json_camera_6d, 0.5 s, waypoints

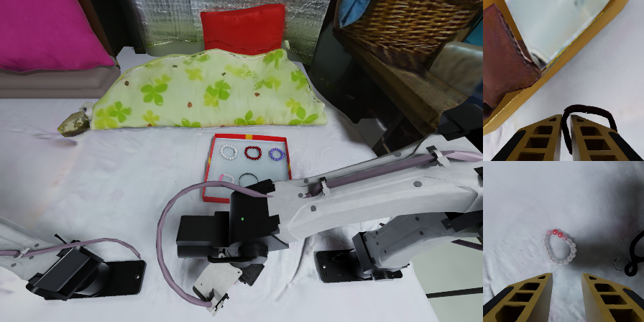R -11 225 440, -10 62 78, -78 -53 33, 26. L -667 46 457, -30 53 79, 20 -78 59, 6. Camera 542, 4 -62 -78
{"right": {"position": [-0.011, 0.225, 0.440], "rotation": [-0.620, 0.570, -0.539, -0.778, -0.535, 0.329], "gripper": 0.026}, "left": {"position": [-0.667, 0.046, 0.457], "rotation": [-0.931, -0.340, -0.131, 0.200, -0.779, 0.594], "gripper": 0.006}}

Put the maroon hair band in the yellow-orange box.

{"right": {"position": [-0.011, 0.225, 0.440], "rotation": [-0.620, 0.570, -0.539, -0.778, -0.534, 0.330], "gripper": 0.026}, "left": {"position": [-0.798, 0.137, 0.399], "rotation": [-0.874, 0.110, -0.474, -0.395, -0.729, 0.559], "gripper": 0.000}}
